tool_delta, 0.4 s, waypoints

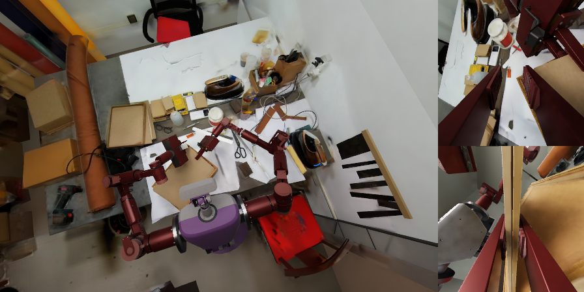R -138 1168 198, -60 0 -80, -40 87 31, 11. L -198 1101 267, 32 80 51, 41 36 -84, 26. Camera 1417, 0 97 23, 100 0 0

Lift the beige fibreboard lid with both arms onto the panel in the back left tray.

R500500500500500500489 L439484438456489468501
